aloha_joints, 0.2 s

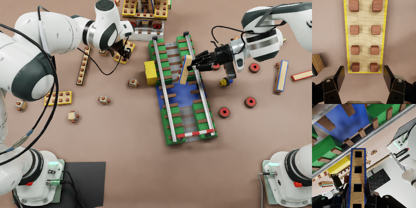R joints 8 14 16 -135 90 118 67, 400 -115 181, -15 92 -35, -85 6 52, 32. L joints -47 34 17 -111 -14 142 1, 537 215 33, 0 1 -100, -40 -92 0, 68. Camera -93 19 1035, 35 1 -94, 0 -100 -1
[-0.821, 0.588, 0.290, -1.932, -0.238, 2.481, 0.024, 0.77, 0.141, 0.247, 0.282, -2.349, 1.567, 2.059, 1.169, 0.36]

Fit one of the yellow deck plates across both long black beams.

[-0.812, 0.605, 0.278, -1.924, -0.249, 2.491, 0.040, 0.78, 0.141, 0.247, 0.282, -2.349, 1.567, 2.059, 1.169, 0.00]
